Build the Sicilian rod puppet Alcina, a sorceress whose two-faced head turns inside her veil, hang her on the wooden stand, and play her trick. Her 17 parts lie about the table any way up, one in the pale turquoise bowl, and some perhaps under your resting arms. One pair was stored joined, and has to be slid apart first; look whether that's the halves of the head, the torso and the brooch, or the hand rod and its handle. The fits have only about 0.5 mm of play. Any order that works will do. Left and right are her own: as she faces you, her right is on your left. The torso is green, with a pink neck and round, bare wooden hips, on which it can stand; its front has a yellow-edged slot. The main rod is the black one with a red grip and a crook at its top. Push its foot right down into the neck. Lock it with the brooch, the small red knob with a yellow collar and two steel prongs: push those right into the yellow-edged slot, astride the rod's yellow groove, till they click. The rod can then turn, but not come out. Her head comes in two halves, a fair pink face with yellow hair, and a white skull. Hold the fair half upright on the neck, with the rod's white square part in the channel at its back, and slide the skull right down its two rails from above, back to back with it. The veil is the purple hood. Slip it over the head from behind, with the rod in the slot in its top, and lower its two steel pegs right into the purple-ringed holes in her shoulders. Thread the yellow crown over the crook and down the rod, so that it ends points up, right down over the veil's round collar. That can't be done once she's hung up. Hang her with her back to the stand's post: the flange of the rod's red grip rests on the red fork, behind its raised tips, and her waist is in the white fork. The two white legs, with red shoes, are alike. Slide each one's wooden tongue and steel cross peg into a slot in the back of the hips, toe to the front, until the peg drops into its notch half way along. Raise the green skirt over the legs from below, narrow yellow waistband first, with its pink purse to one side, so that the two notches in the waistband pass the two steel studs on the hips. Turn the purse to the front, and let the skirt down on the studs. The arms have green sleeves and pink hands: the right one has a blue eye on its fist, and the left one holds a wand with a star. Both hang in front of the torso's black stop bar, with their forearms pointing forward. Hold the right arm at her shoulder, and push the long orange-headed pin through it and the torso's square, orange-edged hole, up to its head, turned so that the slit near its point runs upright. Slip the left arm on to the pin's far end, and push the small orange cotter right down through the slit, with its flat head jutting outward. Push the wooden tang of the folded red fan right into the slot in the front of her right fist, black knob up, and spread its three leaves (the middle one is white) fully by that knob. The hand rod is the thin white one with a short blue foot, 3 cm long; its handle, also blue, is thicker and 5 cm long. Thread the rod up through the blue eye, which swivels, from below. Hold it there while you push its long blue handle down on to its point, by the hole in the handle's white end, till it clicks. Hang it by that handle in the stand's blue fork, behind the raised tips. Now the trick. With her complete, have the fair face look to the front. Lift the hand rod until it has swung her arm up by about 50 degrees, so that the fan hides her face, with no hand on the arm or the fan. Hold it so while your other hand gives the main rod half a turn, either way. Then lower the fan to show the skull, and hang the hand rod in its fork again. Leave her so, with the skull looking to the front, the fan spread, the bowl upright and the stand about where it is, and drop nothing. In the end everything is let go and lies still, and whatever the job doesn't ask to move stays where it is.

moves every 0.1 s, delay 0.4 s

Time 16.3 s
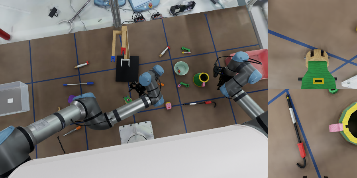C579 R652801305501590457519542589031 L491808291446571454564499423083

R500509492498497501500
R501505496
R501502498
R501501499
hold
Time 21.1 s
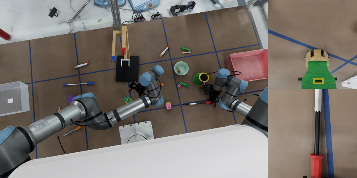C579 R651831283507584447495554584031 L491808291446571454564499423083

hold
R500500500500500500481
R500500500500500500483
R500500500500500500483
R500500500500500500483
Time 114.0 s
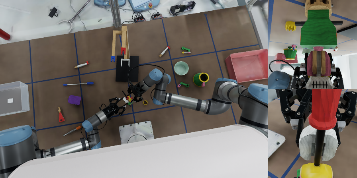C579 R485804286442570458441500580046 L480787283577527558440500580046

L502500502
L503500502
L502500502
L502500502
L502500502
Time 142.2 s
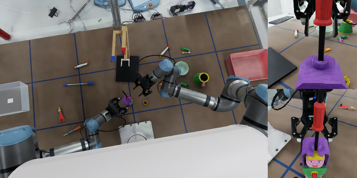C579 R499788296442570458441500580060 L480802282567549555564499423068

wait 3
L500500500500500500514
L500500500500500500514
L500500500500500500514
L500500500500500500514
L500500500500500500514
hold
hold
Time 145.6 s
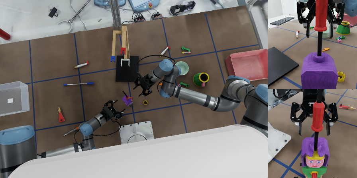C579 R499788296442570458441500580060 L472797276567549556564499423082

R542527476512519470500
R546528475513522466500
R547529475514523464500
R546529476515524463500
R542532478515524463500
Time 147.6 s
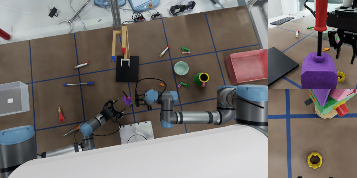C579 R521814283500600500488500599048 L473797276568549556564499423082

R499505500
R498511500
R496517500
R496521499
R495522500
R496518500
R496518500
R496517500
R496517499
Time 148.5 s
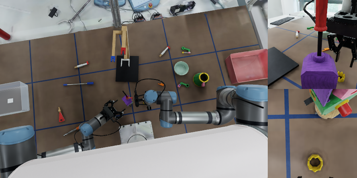C579 R520818283500600500488500599048 L473797276568549556564499423082

R496517499
R496516499
R496515500
R497511500
R498510500
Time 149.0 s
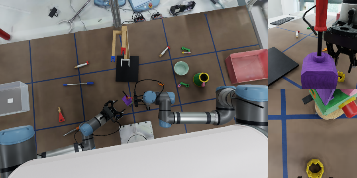C579 R519823283500600500488500599048 L473797276568549556564499423082

R499509500
R499509500
R499509500
R500508500
R500508500
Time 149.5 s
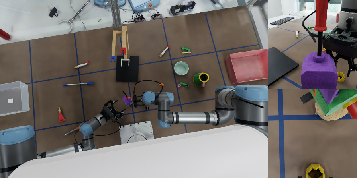C579 R518827283500600500488500599048 L473797276568548556564499423082

R500507500
R500506500
R500506500
R500505500
R500505500
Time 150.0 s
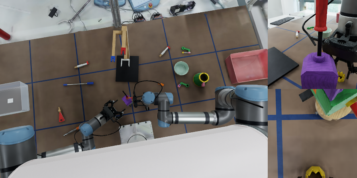C579 R518829282500600500488500599048 L473797276568548556564499423082

R500505500
R500505500
R500505500
R500504500
R500504500
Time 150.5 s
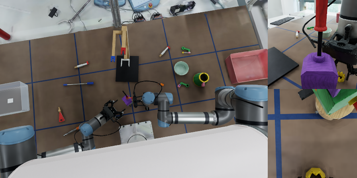C579 R518831282500600500488500599048 L473797276568548556564499423082

R500504500
R500504500
R500504500
R500504500
R500503501
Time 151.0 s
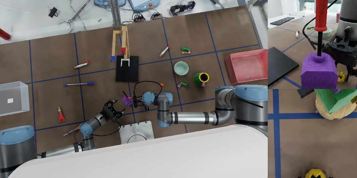C579 R518833282500600500488500599048 L473797276568548556564499423082

R500502501
hold
hold
R500500500500501500460
R500500500500501500460
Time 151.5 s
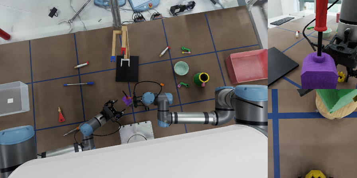C579 R518834282500600500488500599048 L473797276568548556564499423082

R500500500500501500460
hold
R500500500500500500464
R500500500500500500465
R500500500500500500465
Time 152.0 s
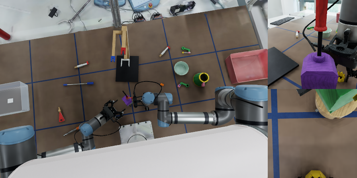C579 R518834282500600500488500599048 L473797276568548556564499423082

R500500500500500500465
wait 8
R500486500 L494498489499500501500
R500472500 L488496478497500503500
R505448502498503499490 L477493458494501506500
R510428504496506498490 L468491442491501510500
R528422512492512496490 L460489429488501513500
R545422519489517494490 L455487420486501516500
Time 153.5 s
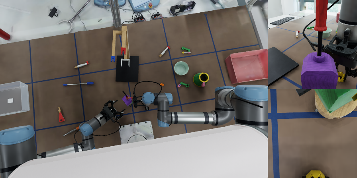C579 R518834282500600500489500599034 L472797276567549556564499423082

R551423527484526490490 L455486421487501515500
R553424532479533487490 L457486424488501513500
R525419526479534487490 L466485452493497503467
R496413518481532488490 L474485479497493494467
R467410508484527490490 L477482505501486481467
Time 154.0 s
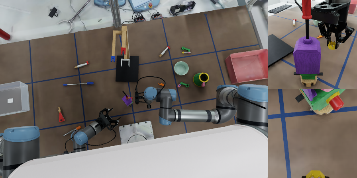C579 R524815285504600494497506600034 L463794258562561550563499423082

R449410501487523491490 L478480522503480470490
R438412495490519492490 L476481532504474462475
R432415492491517493490 L473482537504471457491
R428417489492514494490 L483487541502474461500
R425419487493513495490 L494493542501478467500
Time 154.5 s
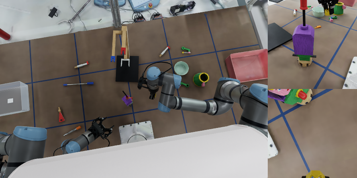C579 R529791292511595472530523592034 L453789246560564548567494426065

R423421485494512495490 L499497533501485478500
R421423484494511495490 L502499523500491486500
R419426483494511495490 L502500514500495493500
R417428482494510496490 L501500507500498496500
R414432480494510496490 L500500504
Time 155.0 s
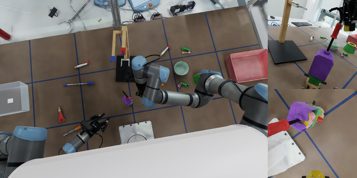C579 R508766289512591461547529583034 L448785257564538567577467445048

R412436479495509496490
R407452476496507497490
R404467473497505497490
R418505474498503498490
R434538476
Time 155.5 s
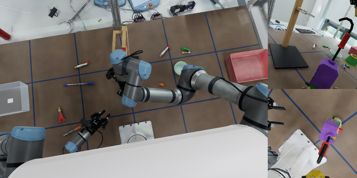C579 R486746285512588455557531576034 L448785261563532570577461449048

R461567482
R482587487499501500490
R501599493
R515606497
R522607499
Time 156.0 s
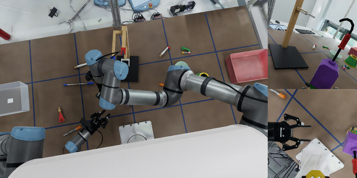C579 R458739278512587451562532571034 L448785261564532570576460449048

R527607501499500499490
R522595501
R516584501
R510559501
R506539500
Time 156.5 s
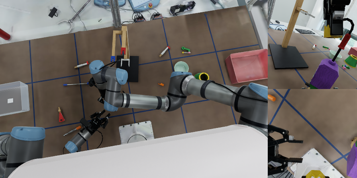C579 R457768276511586451563533571034 L448785261564532570576460449048

R504522500
R502512499
R502506499
R502504499
R501503499
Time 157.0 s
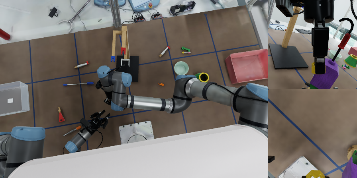C579 R461789276511586450563533571034 L448785261564532570576460449048

R501501500
hold
hold
hold
L504501505
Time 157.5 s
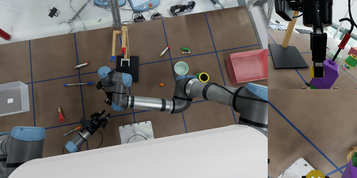C579 R462792276512586450563533571034 L448785261564532570576460449048

L507502509
L511502514
L513503517
L514503519
L511503515
L511503515
L510503514
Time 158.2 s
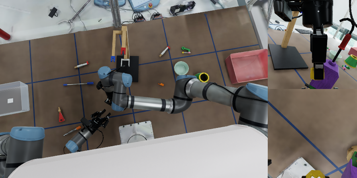C579 R462792276512586450563532571034 L449785263564532570576460449048

L510503514
L510503514
L510503514
L509503513
L507502510
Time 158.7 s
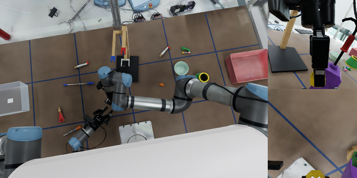C579 R462792276512586450563532571034 L453786268564532570576460449048

L506502509501500501500
L506502508
L506503507
L506503507
L506503507
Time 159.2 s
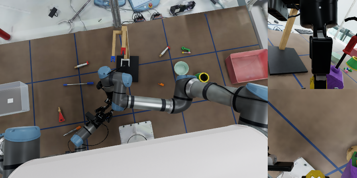C579 R462792276512586450563533571034 L455786271564532570576460449048

L505503506
L505503506
L504503505
L504502505
L504502505
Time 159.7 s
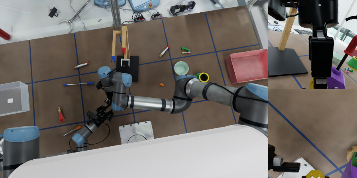C579 R462792276512586450563533571034 L457787273564532570576461449048

L503502504
L503502504
L503502504
L503502504
L503502504
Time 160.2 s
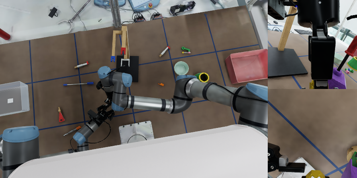C579 R462792276512586450563533571034 L458788275564532571576461448048

L503502503
L503502503
L503502503
L503502504
L503502504
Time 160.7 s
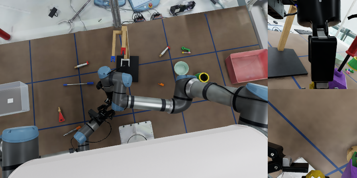C579 R462792276512586450563533571034 L459788276564532571576461448048

L502501503
L501501502
hold
hold
L500501501500499500460
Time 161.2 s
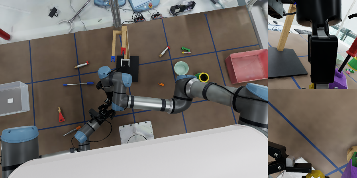C579 R462792276512586450563533571034 L460788276564532570576461448048

L500501501500499500460
L500500501500499500460
hold
L501500500500500500460
L500500500500500500467
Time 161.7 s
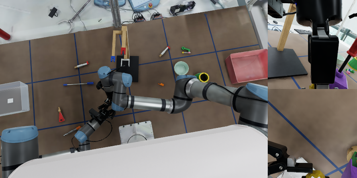C579 R462792276512586450563533571034 L460789277563532571577461449048

L500500500500500500467
L500500500500500500467
hold
hold
hold
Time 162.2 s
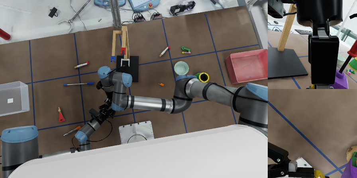C579 R462792276512586450563532571034 L460789277563532571577461449033

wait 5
R500500499500500500514
R500500499500500500514
R500500499500500500514
R500500499500500500514
R500500499500500500512
hold
hold
hold
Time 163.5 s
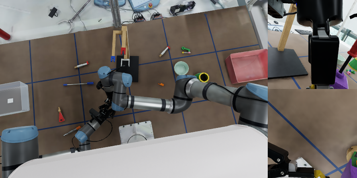C579 R462792276512586450563532571042 L460789277563532571577461449033

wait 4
R499493505
R498486509
R496474516
R493462523
R494467520
R495475515
R497485510
R498492506
